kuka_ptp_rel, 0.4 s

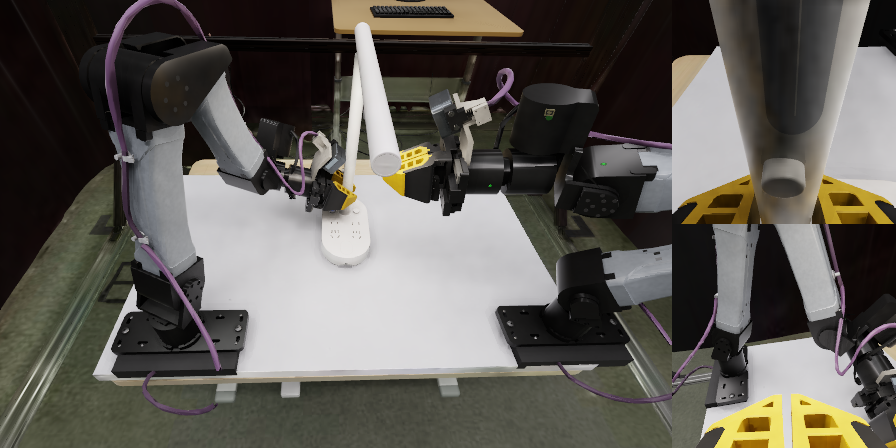R joints 65 45 27 11 -16 0, 91 -4 268, 15 98 -12, 99 -16 -4, 0. L joints -25 105 36 35 60 31, 268 29 86, 1 -96 -28, -100 -1 0, 21. Camera -275 87 541, 70 -4 -71, -3 -100 2

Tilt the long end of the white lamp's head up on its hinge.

R: PTP_REL {A1 1.51, A2 0.98, A3 1.65, A4 0.71, A5 -2.30, A6 -0.09}
L: PTP_REL {A1 -0.07, A2 0.52, A3 -0.73, A4 -0.19, A5 -1.80, A6 -0.36}
L: GRIP(0.0)
